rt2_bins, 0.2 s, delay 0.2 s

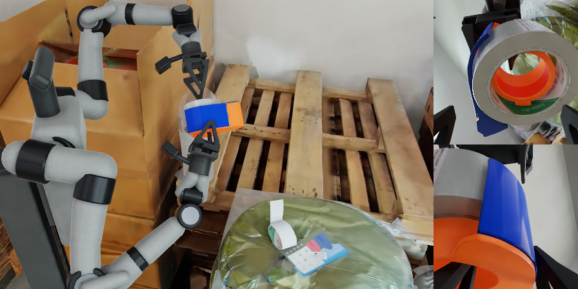R 385 -77 449, 40 67 63, 7 -71 71, 47. L 385 19 510, 2 -73 -69, 7 69 -72, 89. Camera 160 -998 1053, 21 79 -57, 97 -26 0

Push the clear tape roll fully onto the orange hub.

0 128 128 128 128 128 128 246 128 129 126 128 129 126 1
